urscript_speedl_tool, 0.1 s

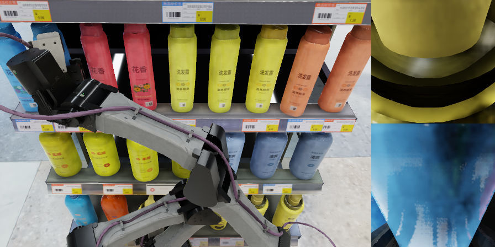R -286 399 563, -30 19 94, 95 -1 31, 57. L -117 980 476, -33 25 91, 94 9 32, 74. Camera 810, 1 72 69, 100 -1 0

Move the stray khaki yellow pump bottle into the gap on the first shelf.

speedl(in_tool([0.005, 0.003, 0.017, -0.01, -0.07, -0.02]), a=5) # right
rq_move(206) # right
speedl(in_tool([0.011, 0.039, 0.087, 0.04, 0.01, -0.18]), a=5) # left
rq_move(157) # left
